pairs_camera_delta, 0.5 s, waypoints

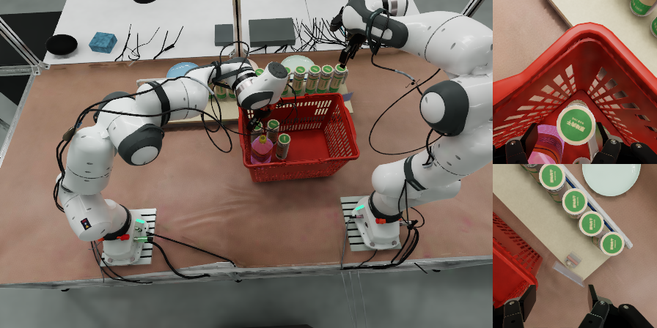R 410 -418 1103, 2 44 90, 66 -68 32, 66. L 40 -172 1177, -18 34 92, 57 -73 38, 72. Camera 1165, -2 -44 -90

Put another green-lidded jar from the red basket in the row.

R: position x=+0 y=+0 z=+0 rotation rx=+0.0 ry=-0.1 rz=+0.0 grip=-1 | L: position x=+4 y=-5 z=+10 rotation rx=+3.2 ry=-0.7 rz=-0.4 grip=+1
